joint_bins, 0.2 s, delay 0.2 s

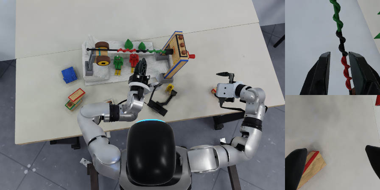R joints -18 -59 -15 23 0 -28 75, 298 -279 88, 50 52 -69, 84 -11 53, 76. L joints -74 42 -88 -21 85 70 -55, 361 23 192, 98 -19 -1, 8 46 -88, 24. Camera -32 36 1013, 31 -1 -95, -4 -100 0

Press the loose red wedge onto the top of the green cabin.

104 110 168 133 121 124 134 242 128 128 128 128 128 128 128 78
